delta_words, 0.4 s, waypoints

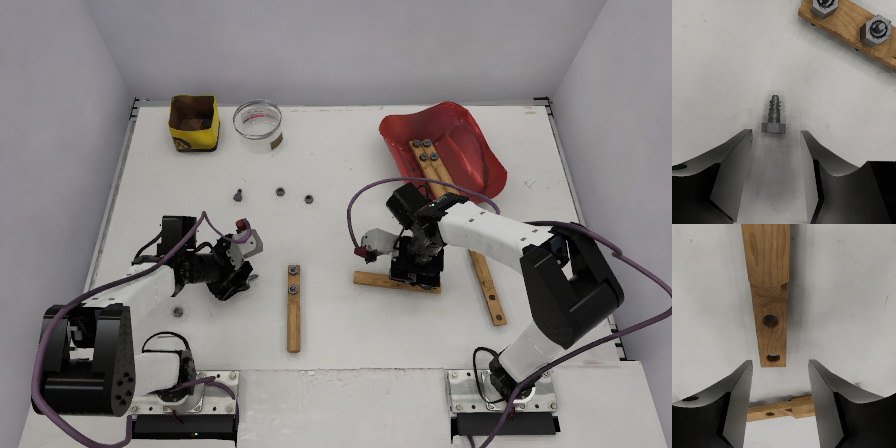R 194 924 391, -9 100 1, 13 0 99, 47. L -202 939 396, 61 71 35, 50 0 -87, 42. Camera 978, 0 87 49, 100 0 0

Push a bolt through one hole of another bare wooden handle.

R left 6 up 3 near 2 tipleft 2 open 1 L right 1 tipaway 0 open 1
